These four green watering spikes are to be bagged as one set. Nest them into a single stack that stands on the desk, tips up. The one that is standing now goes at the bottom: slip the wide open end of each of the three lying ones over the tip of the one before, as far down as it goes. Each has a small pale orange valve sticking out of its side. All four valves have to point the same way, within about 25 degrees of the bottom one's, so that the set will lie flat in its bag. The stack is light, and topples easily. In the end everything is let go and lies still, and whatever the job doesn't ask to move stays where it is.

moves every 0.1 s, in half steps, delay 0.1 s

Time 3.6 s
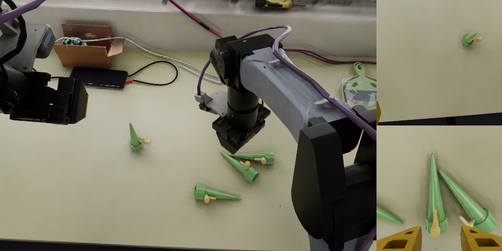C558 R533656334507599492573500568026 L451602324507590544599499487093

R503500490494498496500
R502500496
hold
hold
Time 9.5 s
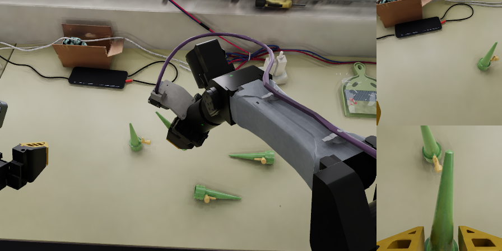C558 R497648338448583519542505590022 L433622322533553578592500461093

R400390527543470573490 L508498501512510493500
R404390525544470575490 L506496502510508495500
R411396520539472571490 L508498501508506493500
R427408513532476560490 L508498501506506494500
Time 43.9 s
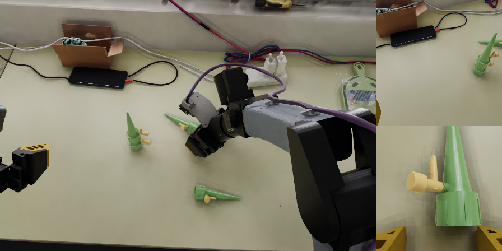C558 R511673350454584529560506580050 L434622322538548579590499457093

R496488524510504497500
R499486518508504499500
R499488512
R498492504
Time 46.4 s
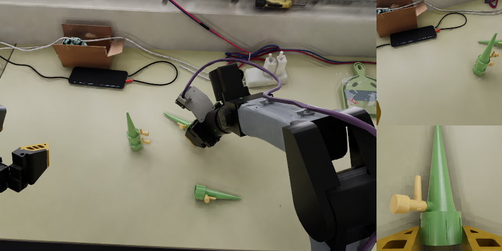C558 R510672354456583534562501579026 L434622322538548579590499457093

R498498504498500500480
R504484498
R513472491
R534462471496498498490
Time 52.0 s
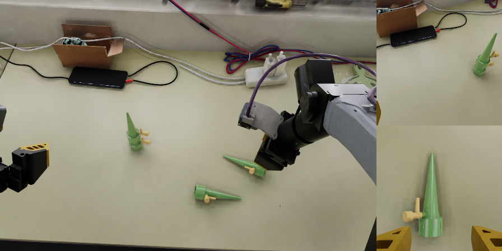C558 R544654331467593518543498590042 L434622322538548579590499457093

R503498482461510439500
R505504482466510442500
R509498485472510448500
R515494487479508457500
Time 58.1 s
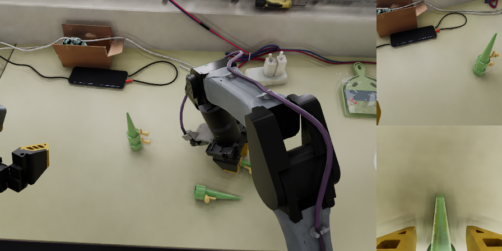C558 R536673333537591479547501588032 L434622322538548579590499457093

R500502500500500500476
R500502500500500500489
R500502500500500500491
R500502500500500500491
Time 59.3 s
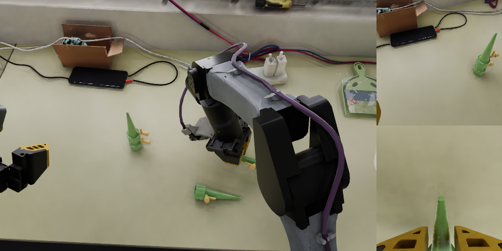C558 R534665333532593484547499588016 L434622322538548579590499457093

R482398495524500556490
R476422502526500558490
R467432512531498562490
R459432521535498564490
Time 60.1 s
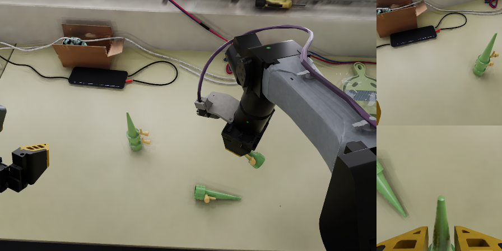C558 R531650331487599502552505586016 L434622322538548579590499457093

R453430541549496567490
R451430544551496567490
R451426546553496566490
R451424550555496568490
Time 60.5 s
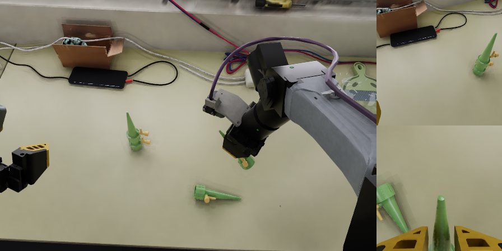C558 R527649332463592513552508585016 L434622322538548579590499457093

R451422550555498568490
R454422551557498568490
R454418553557500568490
R456418553559498566490
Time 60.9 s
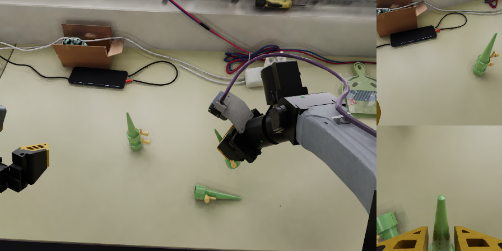C558 R523651333443578526553511584016 L434622322538548579590499457093

R458416553559498564490
R462418553560498560490
R464418551560498558490
R469428548556496550490
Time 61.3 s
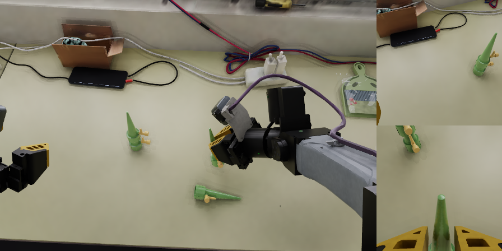C558 R518654336428559538554512583016 L434622322538548579590499457093

R473444546549494545490
R479456540542494533490
R484458531536494523490
R488452527533492518490
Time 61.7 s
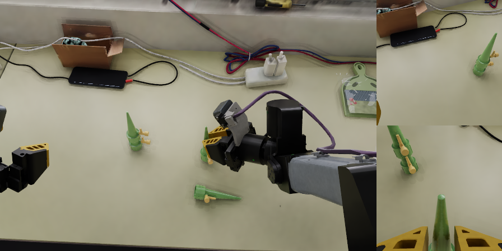C558 R515657339422543545554513583016 L434622322538548579590499457093

R490450523531492514490
R489460517527492510490
R491462511525492508490
R493468511523492508490
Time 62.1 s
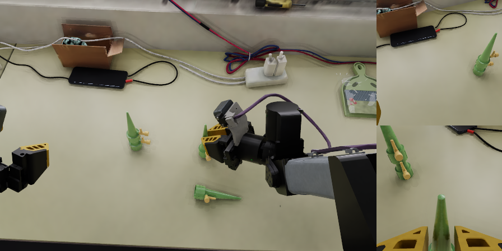C558 R514657341421539547554510583016 L434622322538548579590499457093

R495470510521492509490
R495470510521492509490
R495464508521492509490
R494464506519492507490
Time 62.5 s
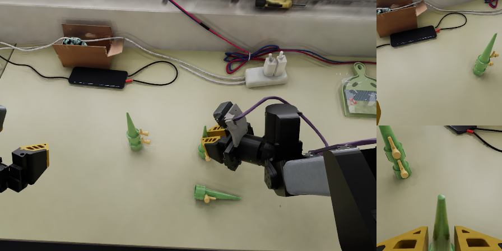C558 R514659342421537548554509584016 L434622322538548579590499457093

R496464506517492507490
R496464506517492507490
R496464506517492507490
R494466504517492507490
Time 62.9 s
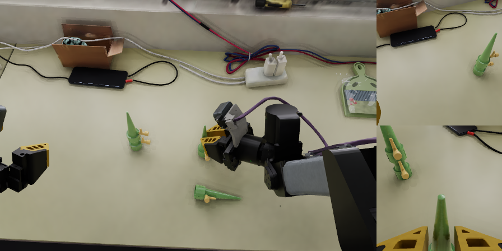C558 R514658342420536547553508584016 L434622322538548579590499457093

R494472504512494505490
R498478506510498503490
R500486506506500502490
R502490504
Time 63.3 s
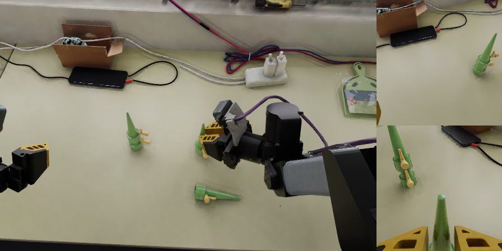C558 R513655342417532546551505586016 L434622322538548579590499457093

R502494504
R502496504
R502496504
R502496504
R502496504
R502496502
R502496502
R502496502
R502496502
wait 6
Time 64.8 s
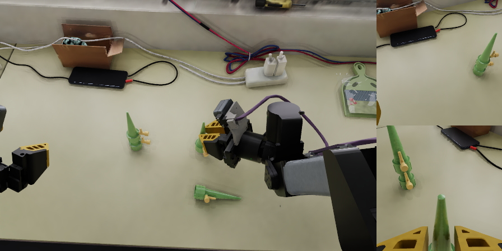C558 R513655342417531547551504586016 L434622322538548579590499457093

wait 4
R500508502
R500514500
R500516500
R500522500
R500526500
R500530500
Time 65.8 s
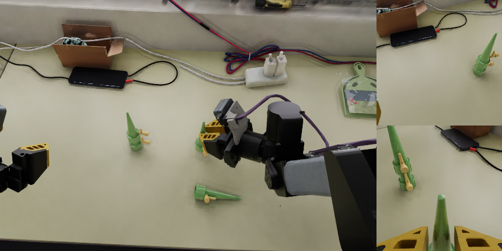C558 R513654342417531547551504586016 L434622322538548579590499457093

R500532500
R500534500
R500534498
R500532498496500498528
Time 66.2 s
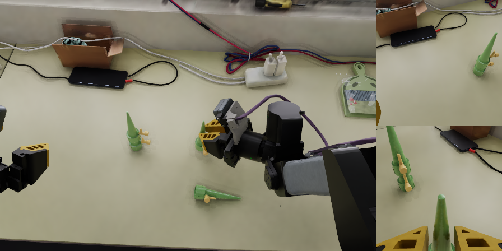C558 R513654343417530547551503586016 L434622322538548579590499457093

R500530498496500498528
R502530498496500498519
R502526498
R500516498
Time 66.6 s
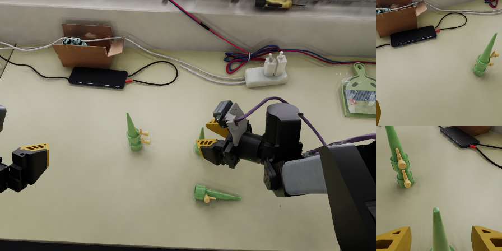C558 R513657343417531547551504586042 L434622322538548579590499457093

R500506498
R502504498
R500504496
R500504496
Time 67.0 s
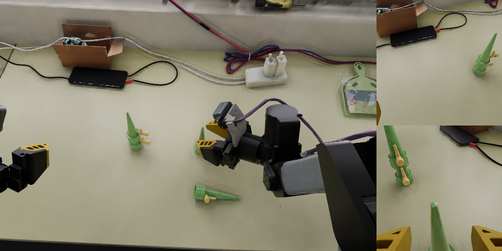C558 R513657343417531547551504586042 L434622322538548579590499457093

R500504496
hold
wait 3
R506498496500506500500
R512494493500512500500
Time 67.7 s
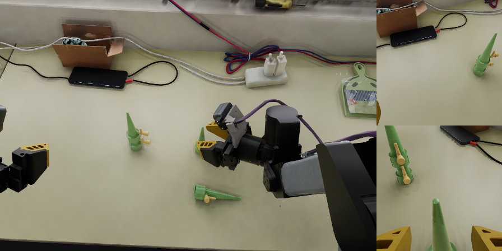C558 R513658342418531547551504586042 L434622322538548579590499457093

R519482487500526500500
R525462488504540500500
R521444490508550499500
R516432497514556501500
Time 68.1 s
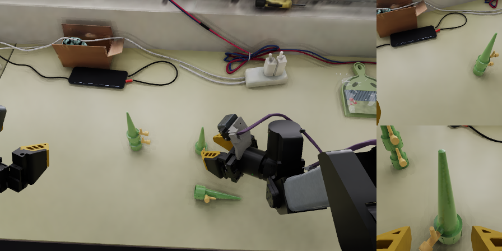C558 R517662338425537555562507578042 L434622322538548579590499457093

R504438496512556501500
R504448494510560501500
R504452496508564503500
R504452498510566503500
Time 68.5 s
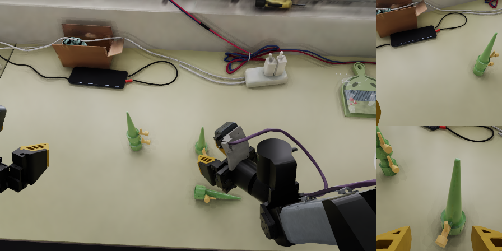C558 R516658333441539571578503563042 L434622322538548579590499457093

R506454498510568505495
R508456495510570505495
R512460493508570505500
R515466491506568506500
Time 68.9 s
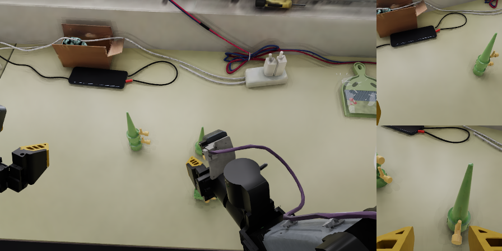C558 R512656329462538584591499541038 L434622322538548579590499457093

R520470497504558506500
R518466501506552506500
R512458503509548507500
R504458500509544507500
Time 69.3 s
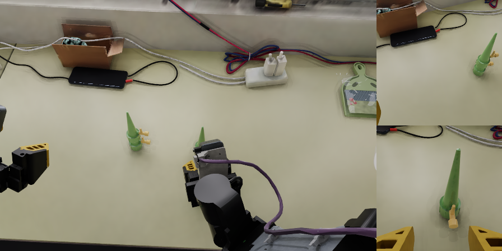C558 R513656327484539591598496519038 L434622322538548579590499457093

R504464500507534508500
R508468497504534506500
R508472495504536506500
R502470494504530506500
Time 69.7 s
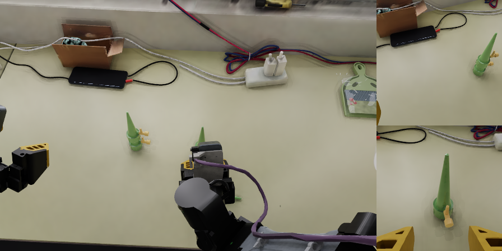C558 R513655326495538592600497507038 L434622322538548579590499457093

R502472496504526506500
R506480498502520502500
R504480500502514502500
R500480502504510502500
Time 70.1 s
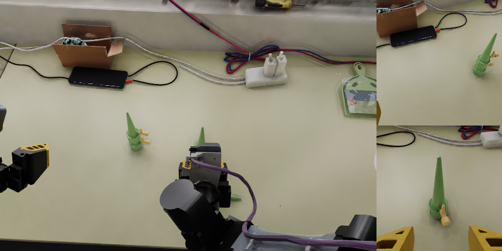C558 R513653325505537593600497496038 L434622322538548579590499457093

R498478502504506504500
R494478504504506504500
R494480502504504504500
R496484502
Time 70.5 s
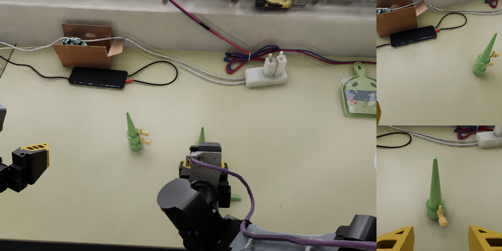C558 R513652325508537593600497493038 L434622322538548579590499457093

R500490500
R500492500
R500492500
R498492500
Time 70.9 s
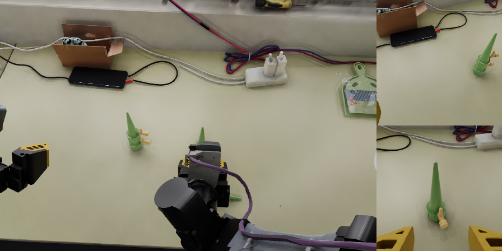C558 R513652325509537593600497492038 L434622322538548579590499457093

R498494502
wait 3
R498508526
R498518552
R493526569
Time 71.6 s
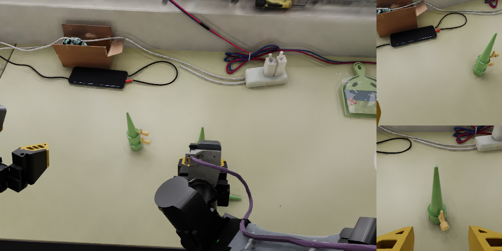C558 R513650326509535593600499491038 L434622322538548579590499457093

R495538571
R488534559498492500500
R487522539500490502500
R486518533500490502500
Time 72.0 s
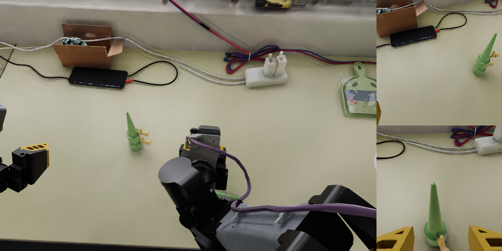C558 R514654335511536593599499489038 L434622322538548579590499457093

R490520531500492500500
R492524533498492500500
R494526530498492498500
R494524527498492498500
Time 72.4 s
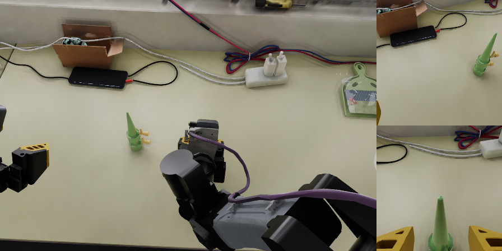C558 R513654339510535593599499489038 L434622322538548579590499457093

R494524527498492498500
R494526525498492500500
R496524524498494500500
R495524518498494500500
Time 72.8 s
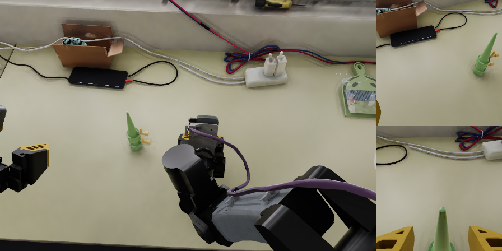C558 R513655342510535593599499490038 L434622322538548579590499457093

R493520513498494498500
R495520508496494498500
R497520508496494498500
R497522508496494498500
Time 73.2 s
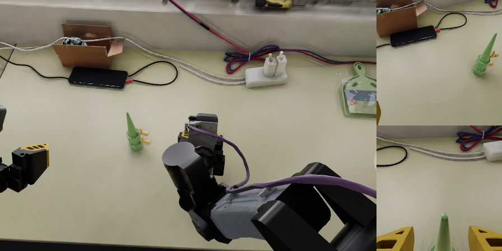C558 R513655343510534593599500490038 L434622322538548579590499457093

R496524506496494498500
R496520506496494498500
R496510504
R498500502
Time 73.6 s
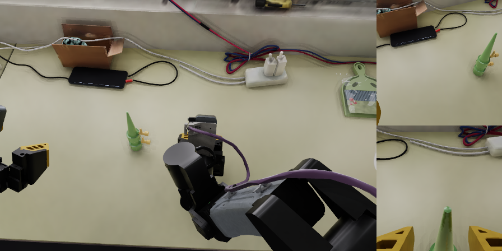C558 R513658344508537593600498492038 L434622322538548579590499457093

hold
hold
hold
hold
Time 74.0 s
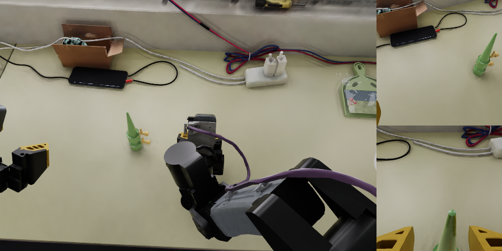C558 R512658344507536593600499493038 L434622322538548579590499457093

hold
R508502499
R514502499500504500500
R512502497500504500468
R510502495500502500468
R508502493500502500486
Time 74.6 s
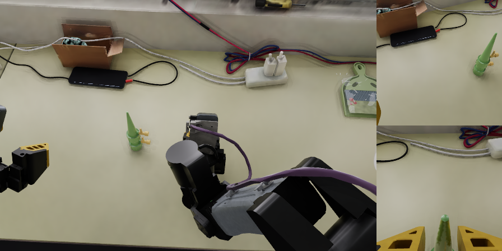C558 R513658345508536593600499492020 L434622322538548579590499457093

R506502494500502500491
R506504494500502498491
R508504493500502498491
R505488490 L504498498
R505472484 L506496496504496500500
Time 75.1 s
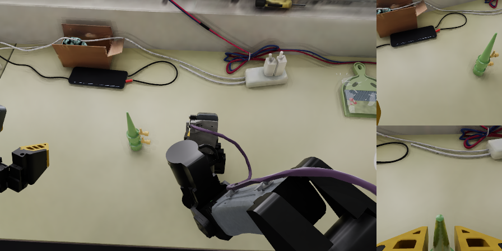C558 R513658345507536593600500492016 L434622322538548579590499457093

R498444478498496498490 L512492493506494498500
R494418474500492498490 L517490489508492497500
R488406471498488498490 L519486491510490497500
R474414472496478496490 L517486491512490495500
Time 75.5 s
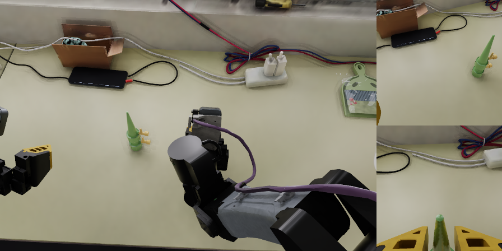C558 R514649343507534594600501492016 L436621321536546581592500460093

R458422475491470493490 L516488493512490495500
R448420480493464492490 L516488495510492495500
R437416485494456494490 L516486495510492495500
R431416487496452496490 L518484497512492495500
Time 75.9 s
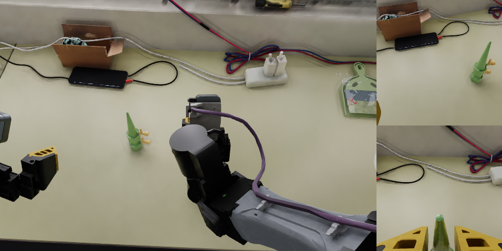C558 R510637341497534594600501503016 L438620318532542585594500465093

R437432488496456496490 L514488497510494495500
R433434493496452496490 L514490497510494495500
R427432493496446496490 L512490499510494497500
R418426498498438498490 L514490497510494497500
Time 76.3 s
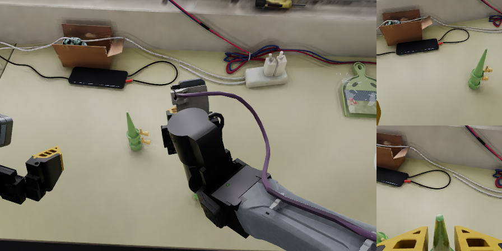C558 R501628341479535591597500523016 L441618317529537588595499469093

R420424500500436498490 L512488497510494499500
R420438500500436498490 L506490500508494499500
R418452498498434496490 L504494502506494500500
R416474500496432496490 L502498502504494500500
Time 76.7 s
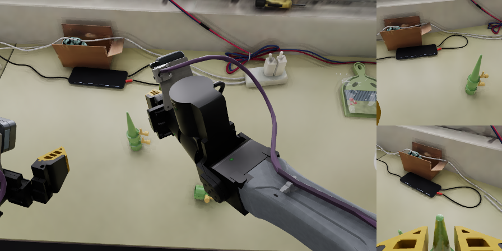C558 R491616344455533583588500548016 L443616316528533590596499470093

R418490500494432494490 L500498502502494502500
R422498498494432494490 L496500504502494502500
R427498493496436496490 L494502504
R445496488496450498490 L492502505
